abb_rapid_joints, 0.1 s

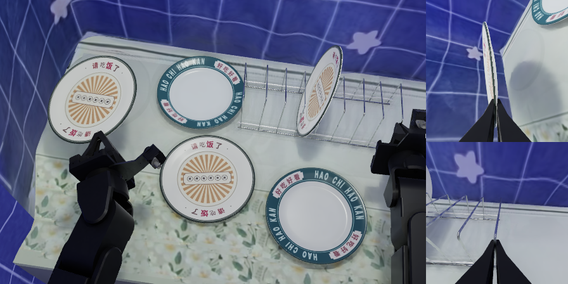R joints -15 7 1 -77 -3 1 23, 569 -249 86, 93 -2 -37, 0 -100 6, 2. L joints -1 -9 -8 97 -61 -6 -34, 457 270 113, 90 37 -22, -8 -35 -93, 3. Camera 110 19 811, 47 7 -88, 15 -99 0
T_ROB_R: MoveAbsJ [-15.0,7.0,0.6,-76.6,-3.3,0.9,23.4], vmax, fine, tool0;
T_ROB_R: g_MoveTo 2.3;
T_ROB_L: MoveAbsJ [-1.1,-8.5,-7.7,97.0,-60.5,-6.0,-34.5], vmax, fine, tool0;
T_ROB_L: g_MoveTo 2.5;

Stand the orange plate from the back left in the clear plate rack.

T_ROB_R: MoveAbsJ [-14.8,7.0,0.5,-76.7,-3.4,0.9,23.9], vmax, fine, tool0;
T_ROB_R: g_MoveTo 0.0;
T_ROB_L: MoveAbsJ [3.0,-4.8,-19.1,98.5,-53.7,3.9,-37.9], vmax, fine, tool0;
T_ROB_L: g_MoveTo 0.0;
